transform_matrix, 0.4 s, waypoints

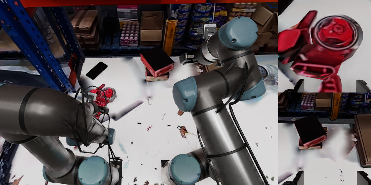R 375 -238 428, 50 0 -86, 2 -100 1, 87. L 387 236 24, 50 -16 -85, -30 -95 0, 87. Camera -103 -7 950, 54 0 -84, -2 -100 -1
right matrix: 0.865 0.020 0.502 0.375 0.020 -1.000 0.005 -0.238 0.502 0.006 -0.865 0.428; gripper: 0.087
left matrix: 0.809 -0.305 0.502 0.387 -0.257 -0.953 -0.164 0.236 0.528 0.003 -0.849 0.024; gripper: 0.087

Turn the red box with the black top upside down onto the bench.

left matrix: 0.853 -0.337 0.398 0.366 -0.293 -0.941 -0.169 0.244 0.432 0.027 -0.902 0.071; gripper: 0.088
